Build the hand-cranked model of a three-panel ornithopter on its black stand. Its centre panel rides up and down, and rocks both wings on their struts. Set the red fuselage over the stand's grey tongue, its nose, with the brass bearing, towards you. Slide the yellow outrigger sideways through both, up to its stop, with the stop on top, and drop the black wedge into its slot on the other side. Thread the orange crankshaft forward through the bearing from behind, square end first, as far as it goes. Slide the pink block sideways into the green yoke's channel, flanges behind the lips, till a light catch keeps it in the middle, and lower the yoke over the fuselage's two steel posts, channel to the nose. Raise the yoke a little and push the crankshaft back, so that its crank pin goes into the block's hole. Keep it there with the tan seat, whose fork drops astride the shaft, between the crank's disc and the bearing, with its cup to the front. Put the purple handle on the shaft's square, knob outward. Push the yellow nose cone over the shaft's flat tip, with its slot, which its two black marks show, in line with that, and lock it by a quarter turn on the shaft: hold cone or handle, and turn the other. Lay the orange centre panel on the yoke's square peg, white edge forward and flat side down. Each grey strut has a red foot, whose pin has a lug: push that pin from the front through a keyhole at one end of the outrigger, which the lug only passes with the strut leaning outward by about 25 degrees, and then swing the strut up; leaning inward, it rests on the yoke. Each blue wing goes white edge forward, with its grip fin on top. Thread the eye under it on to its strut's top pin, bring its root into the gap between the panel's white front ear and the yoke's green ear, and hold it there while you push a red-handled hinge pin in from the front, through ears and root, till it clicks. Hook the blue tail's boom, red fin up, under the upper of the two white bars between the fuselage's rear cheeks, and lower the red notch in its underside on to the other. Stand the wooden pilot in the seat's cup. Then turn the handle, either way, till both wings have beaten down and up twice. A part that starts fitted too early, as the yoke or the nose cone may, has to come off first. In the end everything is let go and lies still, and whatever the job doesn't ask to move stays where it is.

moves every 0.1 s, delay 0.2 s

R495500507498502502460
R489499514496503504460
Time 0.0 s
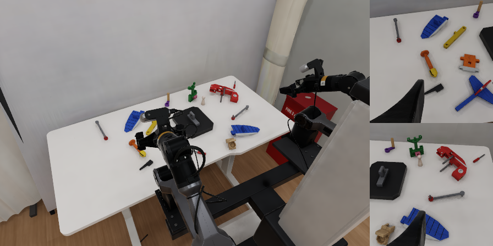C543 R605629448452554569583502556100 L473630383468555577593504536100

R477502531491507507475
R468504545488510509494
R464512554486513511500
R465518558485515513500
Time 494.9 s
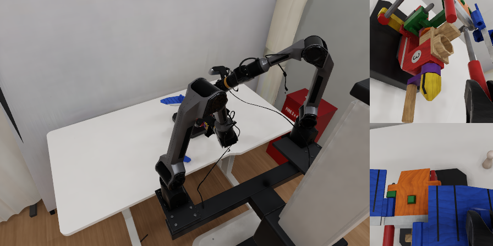C543 R529659477456576547586521547008 L526663443487536593558427536011

R499499499
R499499498501500500494
R499498500
R499498504
R499498505
R497498505
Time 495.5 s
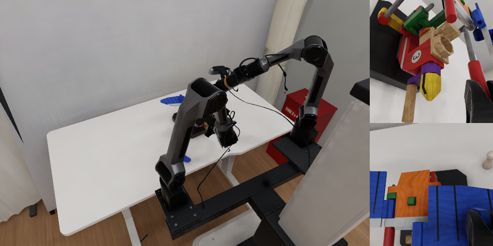C543 R528659477456576547586521547008 L526663443487536593558427536011

R497497505
R497497505
R496497505
R496497506
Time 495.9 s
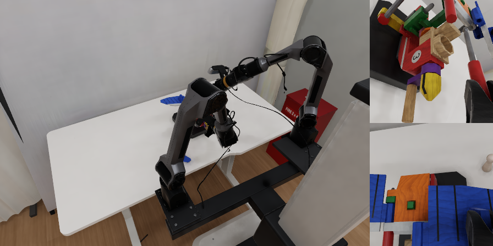C543 R528659479456576547586520547008 L526663443487536593558427536011

R496497505
R497497505
R497498504
R498498503
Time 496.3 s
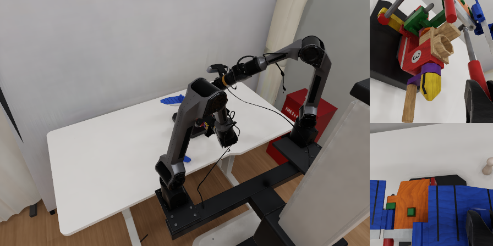C543 R527658481456576547586520547008 L526663443487536593558427536011

R498498502
R497498502
R497498502
R497498502
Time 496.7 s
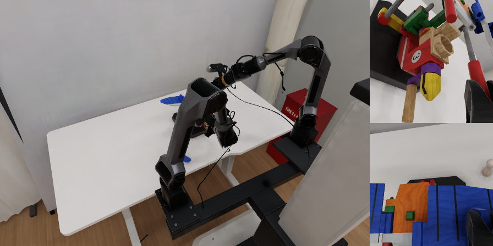C543 R526658482456576547586520547008 L526663443487536593558427536011

R497498503
R496498504
R495498505
R495498506
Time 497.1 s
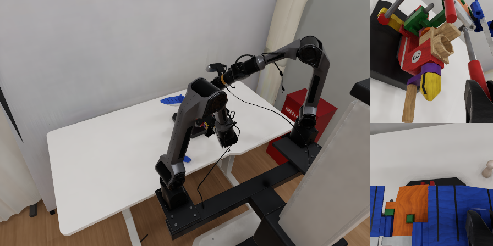C543 R526658483456576548586520547008 L526663443487536593558427536012

R496498504
R497498502
R498498500
R498498500
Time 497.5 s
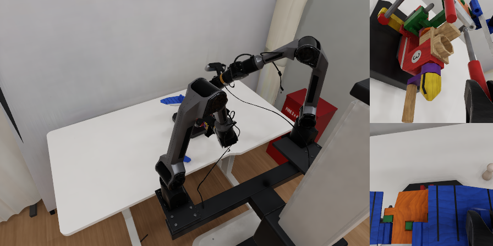C543 R525659484456576547586520547008 L526663443487536593558427536012

R498498500
R499498500
hold
hold
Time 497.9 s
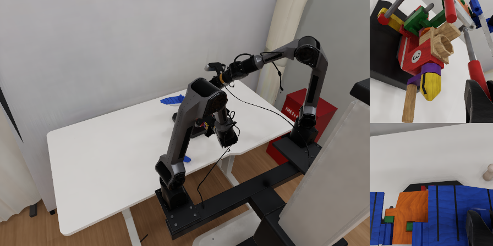C543 R525658484456576547586520547008 L526663443487536593558427536012

hold
R500500499
R500501498501500500494
R504500500502500498494
R507499502503500496494
R508500502503500496494
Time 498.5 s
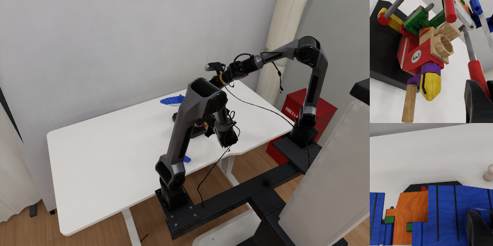C543 R525658485456576548586520547008 L526663443487536593558427536012

R509500503503500496494
R511499504503501496494
R513500504502501495494
R512500503502501496494
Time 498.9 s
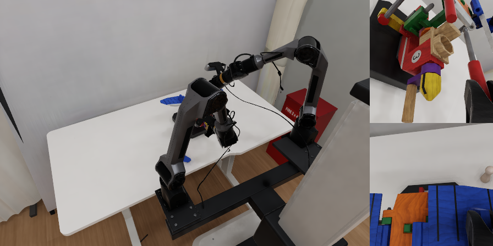C543 R525658485457576549586518548008 L526663443487536593558427536012

R512500503502500496494
R512501503501501497494
R511501502501501497494
R510501501
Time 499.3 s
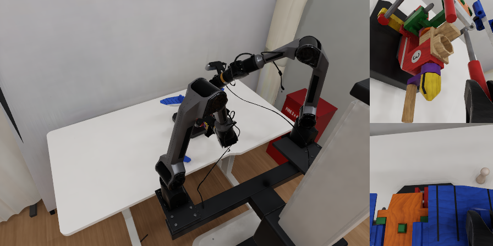C543 R527658486459576550586515548008 L526663443487536593558427536012

R508502500
R508501500
R508501500
R508502500
R506502500
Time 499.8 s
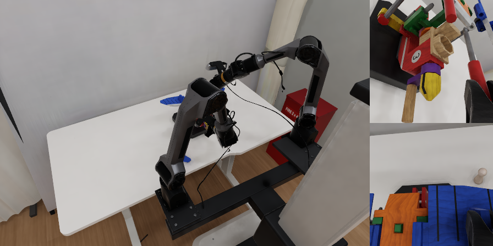C543 R528657486459576550586515548008 L526663443487536593558427536012

R503501500
hold
hold
hold
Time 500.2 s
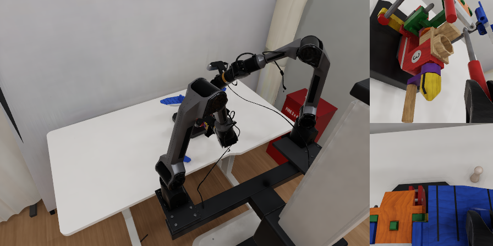C543 R529658486461577551587513547008 L526663443487536593558427536012

hold
R500499499503500495494
R499498499506500489494
R499497499507500488494
R496497499506500489494
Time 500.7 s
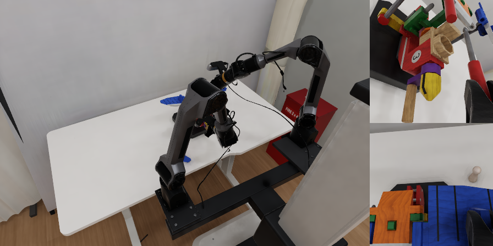C543 R530657486464577553588509547008 L526663443487536593558427536012

R495498500504499494494
R494499501502499497494
R493499502
R493499503
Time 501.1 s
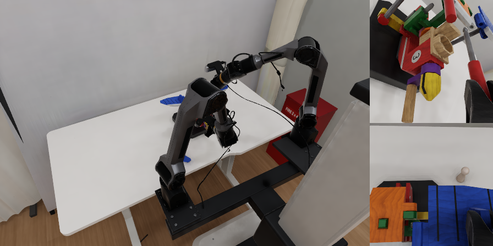C543 R531657486471577556588498547008 L526663443487536593558427536012

R494499503
R494500504
R494500502
R493500501
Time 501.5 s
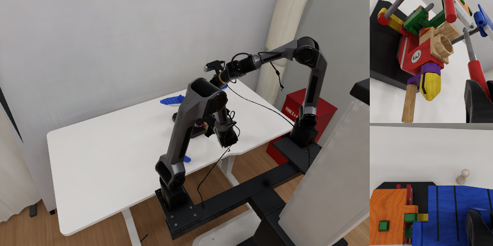C543 R530657487471577557588497548008 L526663443487536593558427536012

R494500501501500498494
R494499501502500495494
R495499500504501493494
R494499499504500492494
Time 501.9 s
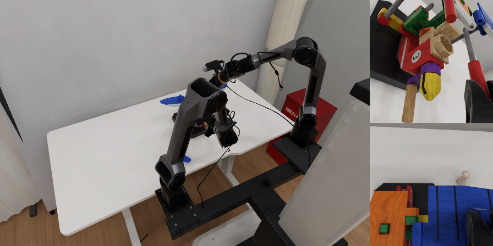C543 R529656488473577558588494548008 L526663443487536593558427536012

R494499498505500492494
R494499497505499491494
R495500498504499493494
R494501498502498496494
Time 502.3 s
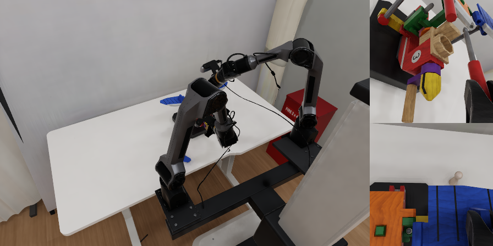C543 R529656488481576562588485546008 L526663443487536593558427536012

R494501498501498498494
R494501498
R494501498
R494501498
